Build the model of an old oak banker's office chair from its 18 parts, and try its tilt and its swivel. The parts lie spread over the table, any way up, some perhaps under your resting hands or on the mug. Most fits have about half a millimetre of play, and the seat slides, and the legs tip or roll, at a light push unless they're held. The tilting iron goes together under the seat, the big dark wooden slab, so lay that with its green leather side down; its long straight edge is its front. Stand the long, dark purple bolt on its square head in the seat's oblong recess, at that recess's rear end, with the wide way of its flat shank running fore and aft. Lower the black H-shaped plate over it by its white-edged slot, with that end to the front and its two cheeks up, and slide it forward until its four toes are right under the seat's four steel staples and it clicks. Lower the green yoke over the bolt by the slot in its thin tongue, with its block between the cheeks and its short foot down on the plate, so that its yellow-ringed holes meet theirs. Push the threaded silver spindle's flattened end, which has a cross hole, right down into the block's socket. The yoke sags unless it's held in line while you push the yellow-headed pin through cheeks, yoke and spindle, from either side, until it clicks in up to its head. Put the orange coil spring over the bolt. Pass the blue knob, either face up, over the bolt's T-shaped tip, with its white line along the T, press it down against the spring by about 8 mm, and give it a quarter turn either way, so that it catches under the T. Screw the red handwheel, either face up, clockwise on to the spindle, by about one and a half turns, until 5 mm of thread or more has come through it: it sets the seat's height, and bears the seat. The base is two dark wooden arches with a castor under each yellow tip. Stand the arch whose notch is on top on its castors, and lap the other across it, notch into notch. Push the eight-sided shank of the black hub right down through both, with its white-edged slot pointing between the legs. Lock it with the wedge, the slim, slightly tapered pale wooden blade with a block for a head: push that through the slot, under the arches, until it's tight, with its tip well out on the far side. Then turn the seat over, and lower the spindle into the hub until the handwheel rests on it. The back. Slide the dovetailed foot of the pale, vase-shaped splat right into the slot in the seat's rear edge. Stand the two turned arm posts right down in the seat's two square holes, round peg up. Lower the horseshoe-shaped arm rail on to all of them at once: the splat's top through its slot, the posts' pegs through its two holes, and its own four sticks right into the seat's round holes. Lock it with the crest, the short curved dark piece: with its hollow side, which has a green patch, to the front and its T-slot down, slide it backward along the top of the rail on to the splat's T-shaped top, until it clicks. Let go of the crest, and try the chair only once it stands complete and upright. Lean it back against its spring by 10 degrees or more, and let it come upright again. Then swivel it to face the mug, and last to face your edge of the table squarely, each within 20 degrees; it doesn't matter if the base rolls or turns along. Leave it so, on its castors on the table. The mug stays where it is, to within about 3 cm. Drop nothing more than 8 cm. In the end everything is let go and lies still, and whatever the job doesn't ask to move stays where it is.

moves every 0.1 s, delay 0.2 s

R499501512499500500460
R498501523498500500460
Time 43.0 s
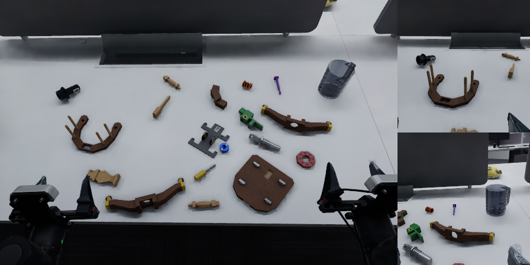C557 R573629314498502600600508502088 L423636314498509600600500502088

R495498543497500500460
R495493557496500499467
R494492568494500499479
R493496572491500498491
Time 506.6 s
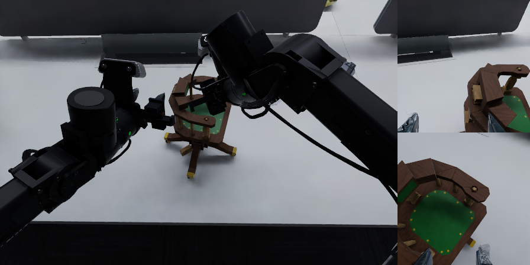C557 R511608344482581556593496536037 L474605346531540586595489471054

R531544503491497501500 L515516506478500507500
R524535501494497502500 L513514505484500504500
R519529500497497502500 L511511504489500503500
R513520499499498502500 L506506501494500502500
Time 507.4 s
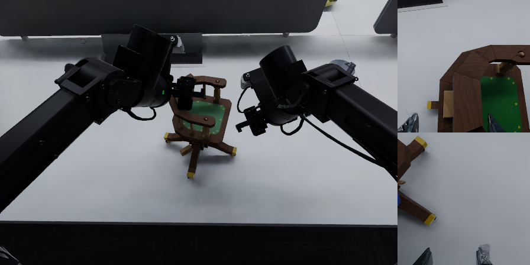C557 R532636346485591540593499538037 L484613351525573563596489474055

R498498498 L499499499
L499499499
L499499498
L499499498
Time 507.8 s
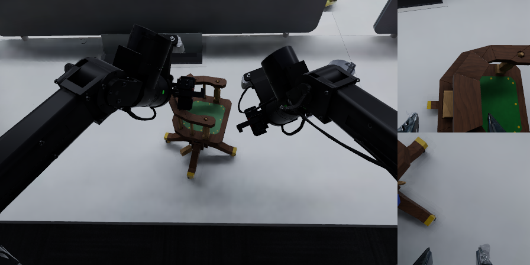C557 R532636346484590540592500538037 L484613351525573563596489474055

L499499499
L499499499
L499499498
L499499498
L499499499
L499499499
L501503503
L502506506
L503506508
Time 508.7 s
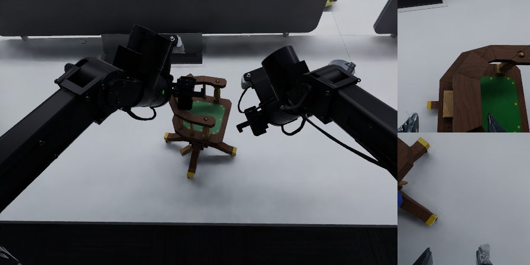C557 R532635346483590540592500539037 L484613351525574563596489474055

L502502505
L501501504
L502501504
L502503505499501499500
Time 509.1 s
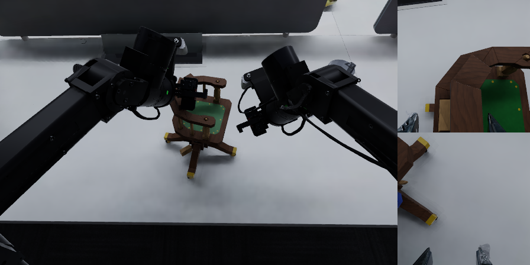C557 R532635345483590540592500539037 L485616353525574562596490475055

L502504505
L501503505
L501501503
hold
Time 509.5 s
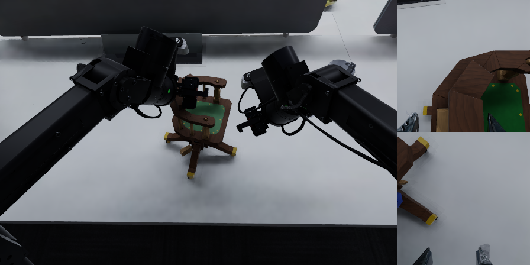C557 R532635345483590540592500539037 L486618355525575562596488474055

hold
hold
hold
hold
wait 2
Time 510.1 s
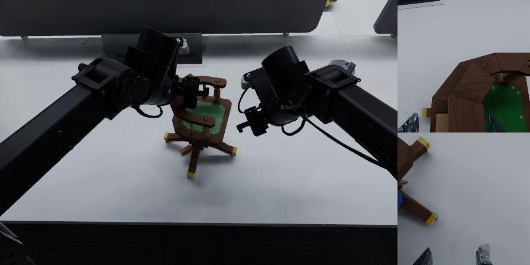C557 R532635345483590540592500539037 L486618356526574562596488474055

L500500500500500501460
L500500500500500501460
L499501500500500501460
L500503499499500500476
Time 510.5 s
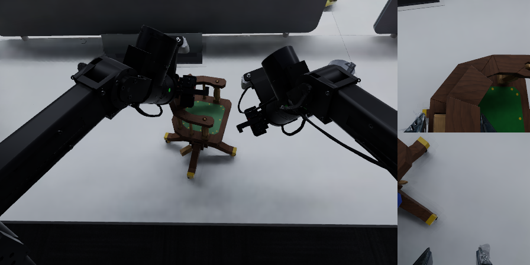C557 R532635345483590540592500539037 L486617356526574562596489474033

L500503498499500500477
L501503498499500500477
L501503498499500500477
L500503499
L500503499
L500503498
L501502498
L501503498
L500502499
L500502499
L500502498
L501502498
L501503499
L500502499
L500502499
L500502498
L501502498499500500520
L501502498499500500520
L500502499499500500517
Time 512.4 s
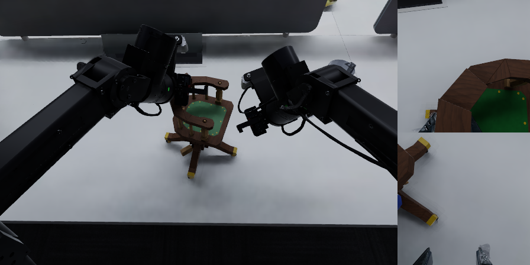C557 R532635345483590540592500539037 L485617356525574563596489475024

L500502499
L501502499
L500502499
L500502499
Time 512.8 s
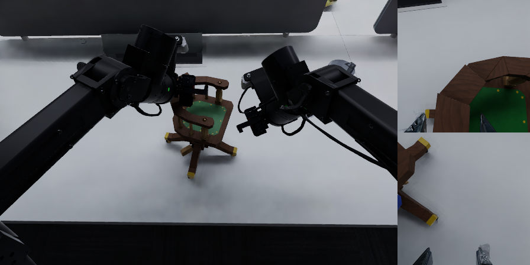C557 R532635345483590540592500539037 L485617356525574562596489475042

L498495493
L496489488
L493482483
L492477482
R497500501503505504500 L493481484
R495500502506511509500 L494486486
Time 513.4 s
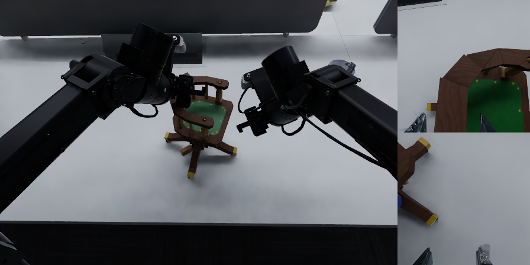C557 R532635345483590540592500539038 L484613352525574562596489474042

R492498505512520519500 L496493492
R489496508517526526500 L497497496
R487494510519530535500 L498499498
R487491512520531541500 L498499499
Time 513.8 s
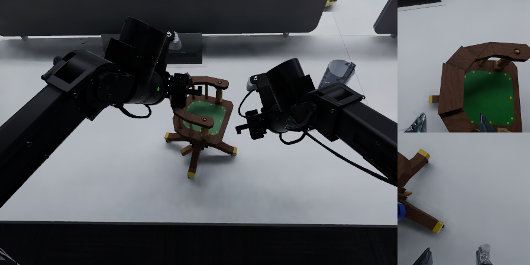C557 R531637344478584549596511525038 L483609349526574561596489473042

R489489513519529546500 L498499499
R489487512519526549500 L498499499
R490485511517521552500 L498499499
R490484510516518554500 L498499499
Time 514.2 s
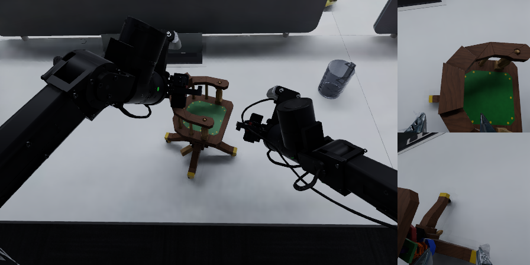C557 R527638345465558574584554497038 L483609349526574562596489473042

R490484509514512553500 L499499499
R490485506512508550500
R490484505511505542500
R488485504509503535500
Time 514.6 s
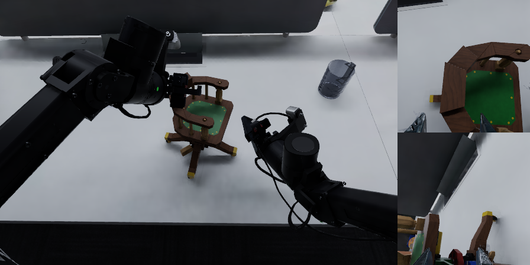C557 R523638348457523588535593493038 L482609348525574562596489474042

R488488504506502521500
R488492504504501510500
R493494504502501504500
R498498502
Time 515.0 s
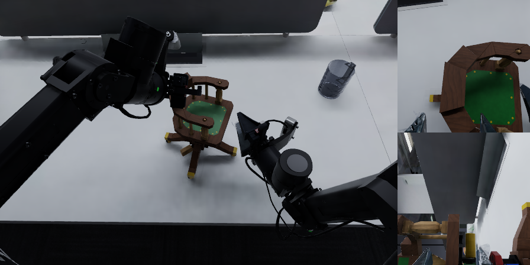C557 R518635349456501590501600499038 L482609348525575562596489474042

hold
hold
hold
R496500509
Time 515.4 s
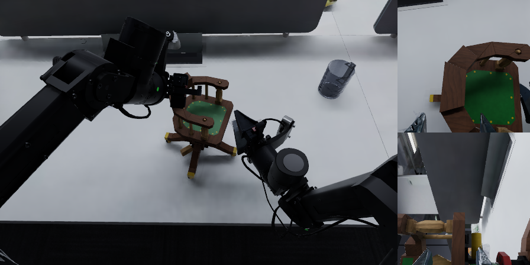C557 R517635349456500590499600500038 L482608348525574562596489474042

R493500515499500500500
R494501513
R495503511
R496504510
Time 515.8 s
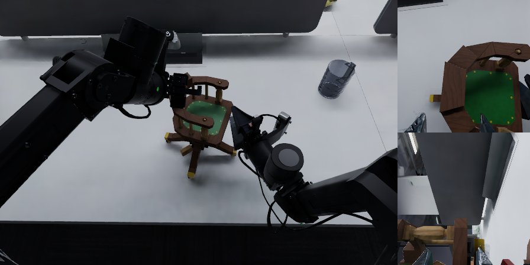C557 R515634353456499590498600500038 L482608348525574562596489474042

R496502509
R497502507
R497502506
R497502506
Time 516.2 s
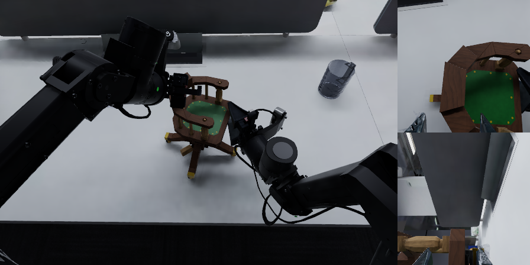C557 R513635356457500590498600499038 L482608348525574562596489474042

R497501507
R497501507
R498501504
R499502501
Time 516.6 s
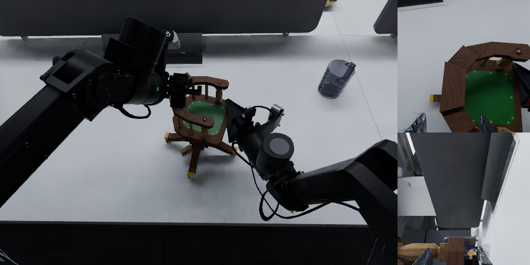C557 R512635358457500590498600499038 L482608348525574562596489474042

hold
hold
hold
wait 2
R500501501499500500463
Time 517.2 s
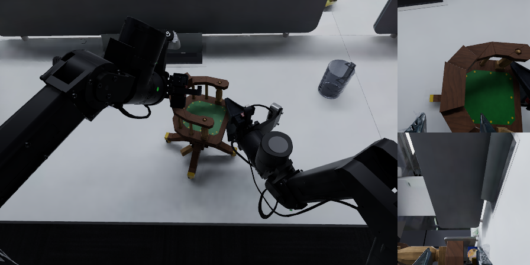C557 R512635359456501590499600499038 L482608348525574562596489474042

R500500500499500500463
R500500500500500500476
R500500500500500500489
R500500500500500500489
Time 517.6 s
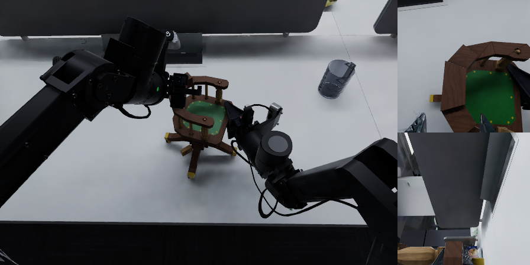C557 R512635359456501590498600498012 L482608348525574562596489474042

R500500500500500500489
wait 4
R499498500498500495490
R498496501496500490490
R497494501495500486490
R497494501495500484490
R497495501495500485490
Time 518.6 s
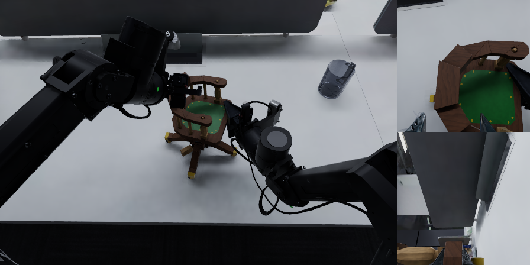C557 R511634360456507590505600495012 L482608348525574562596489474042

R497496501496501487490
R499498500498501492490
R500500500499501496490
hold
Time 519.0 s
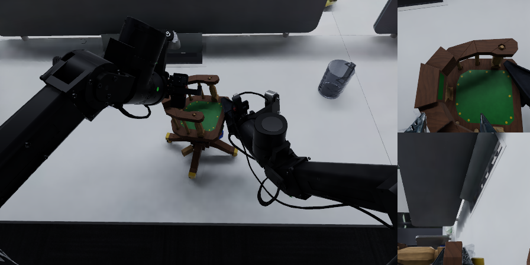C557 R510633360458518589520597490012 L482608348525574562596489474042

hold
hold
hold
R502502499502500504490
R504505498504500509490
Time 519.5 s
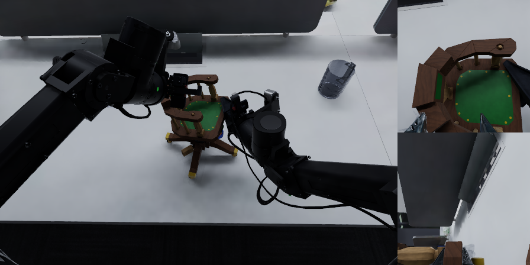C557 R510632360458519589521597489012 L482608348525574562596489474042

R503504498505500512490
R503505499505500513490
R503506498505499514490
R503504499504499510490
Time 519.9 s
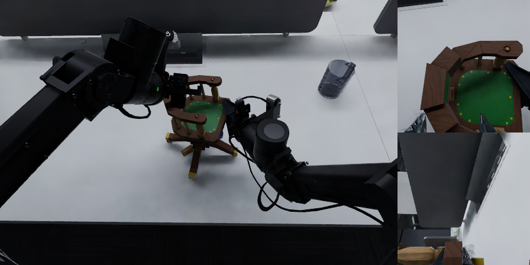C557 R511634360457511590512599493012 L482608348525574562596489474042

R501501499501499505524
R500500500500500502524
R500501500500500501519
hold
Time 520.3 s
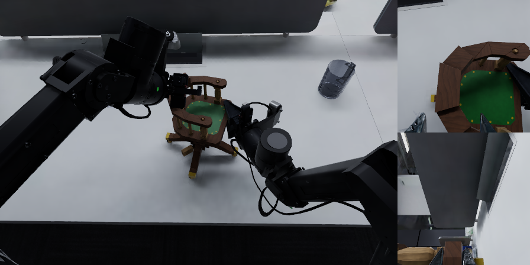C557 R511635359456504590503600497024 L482608348525574562596489474042

hold
hold
hold
hold
hold
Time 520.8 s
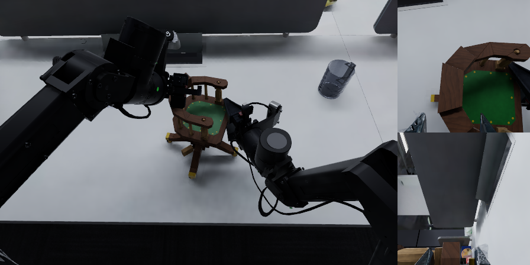C557 R511635359456504590503600497035 L482608348525574562596489474042

hold
hold
hold
R501500500500499501500 L491497495
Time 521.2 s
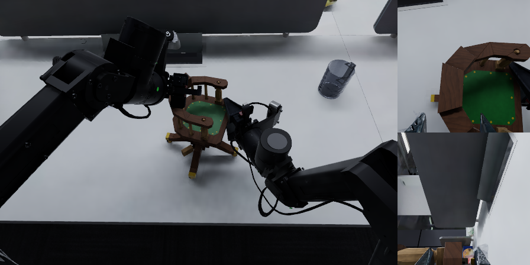C557 R511635359456503590502600497035 L482608348525574562596489474042

R501500500501499501500 L482494491
L486495492
R500499499501499501466 L488496493
R499499499500499500466 L488499493
R499500500500500500479 L487498492
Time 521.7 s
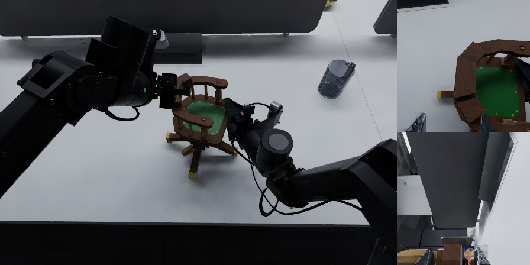C557 R512635359456502590501600498028 L477606346525574563596489475042

R499500500500500500489 L489497493
R500500500500500500489 L493499495
R500500500500500500489 L495501496
L495501496
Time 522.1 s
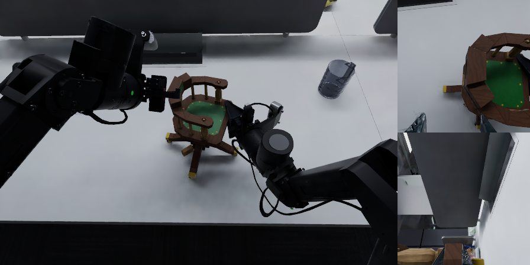C557 R512635359456502590500600498012 L473604343525574563596489475042

L494500496
L494499496
L494500496
L497501497
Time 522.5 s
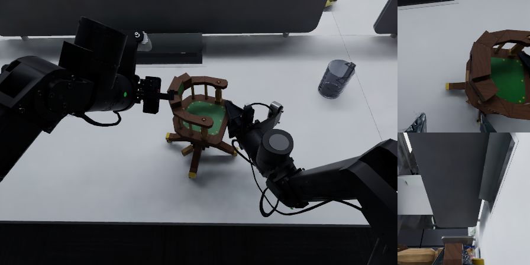C557 R512635359456502590500600498012 L471603342525574563596489475042

L499502499
L501503499
L501503500
L501502500
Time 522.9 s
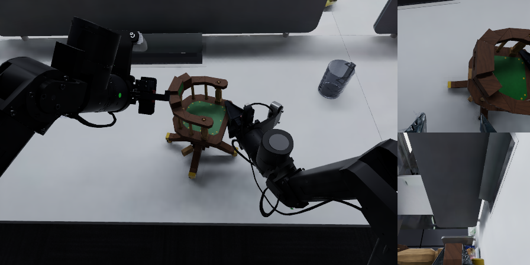C557 R512635359456502590500600498012 L469603341525574563596489475042

hold
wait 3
R498500503500494500490
R496500507500488500490
R492500510500480499490
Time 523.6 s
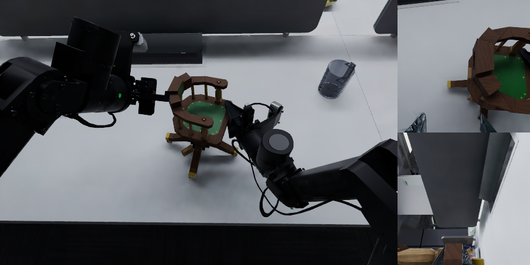C557 R512635359455502589500600498012 L470603341525574562596489475042

R489500510500477499490
R487500509500475499490
R486500508501475499490
R485500507501475499490
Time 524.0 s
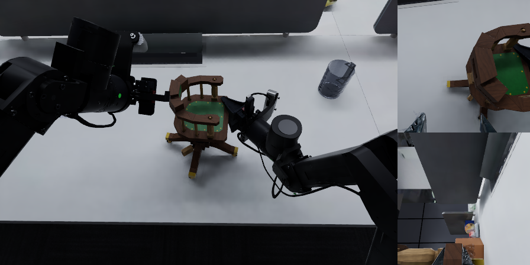C557 R509635363435502576501600498012 L470603341525574562596489474042

R485500506500475499490
R485500504500476498490
R486500503500477498490
R489500501500482499490
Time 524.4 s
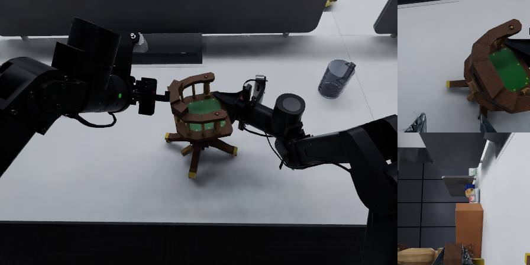C557 R504635367415502553501600498012 L470603341525574562596489474042

R492501500500486499490
R495501499500492500490
R497501498500496500490
R499500498
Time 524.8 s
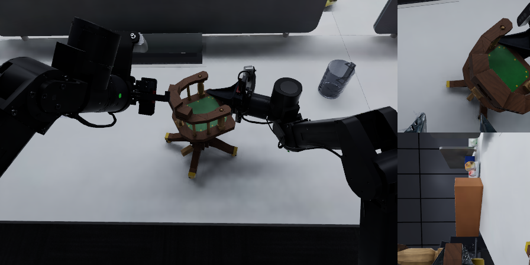C557 R501635368406502535502600499012 L470603341525574562596489474042

hold
R499501498
R499501498
R499500498
R499500498
R499501498
R499501498
R499500498
R499500498
R499501498
R502501497500504500490
R506500496500510500490
R510501495500517500490
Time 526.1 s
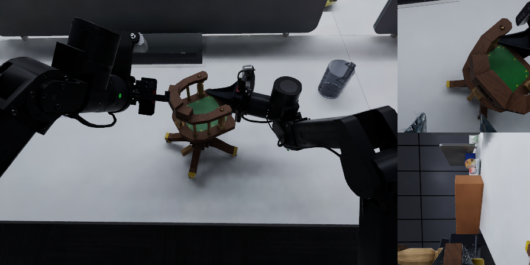C557 R501635368406502534502600499012 L470603341525574562596489474042

R511501494500520500490
R511500493500521500490
R511500492499522500490
R511500492499522500490
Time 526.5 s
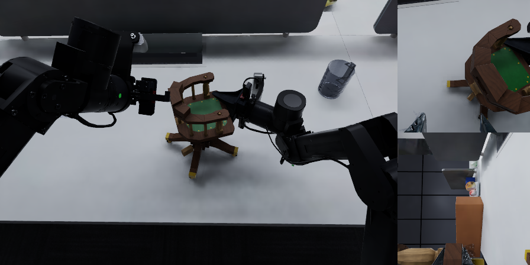C557 R505635366416501554501600499012 L470603341525574562596489474042

R510500491499522500490
R509500490500522500490
R509500489500523500490
R509499489499523500490
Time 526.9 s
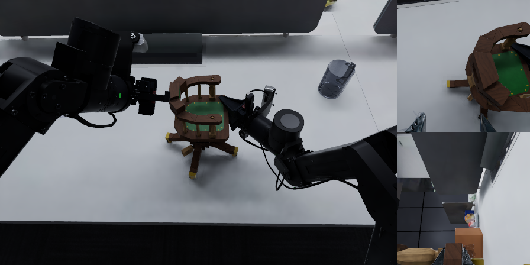C557 R509635363434502575501600498012 L470603341525574562596489474042

R509500488499523500490
R508500487499523501490
R507500487500523501490
R506499486500523501490
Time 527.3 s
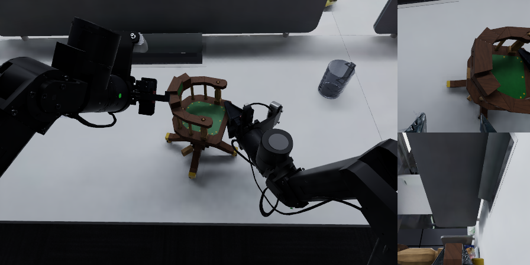C557 R512635359459503591501600497012 L470603341525574562596489474042

R505499486500523500490
R504499486500522500490
R503499488500520500490
R502499491500515501490
